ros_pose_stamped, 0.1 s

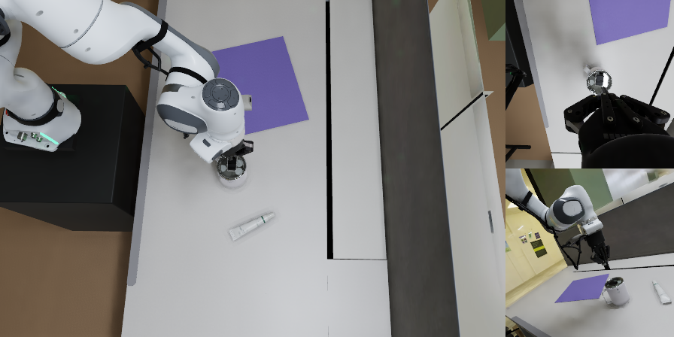R 523 -122 174, 0 0 -100, 100 0 0, 1. Camera 591 -474 1210, -1 29 -96, 100 1 0
pose: {position: {x: 0.5226, y: -0.1215, z: 0.1741}, orientation: {x: -0.706, y: -0.708, z: 0.001, w: 0.001}}
gripper: {position: 0.0006}

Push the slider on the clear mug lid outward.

pose: {position: {x: 0.5211, y: -0.1288, z: 0.1399}, orientation: {x: -0.715, y: -0.699, z: 0.000, w: 0.001}}
gripper: {position: 0.0000}
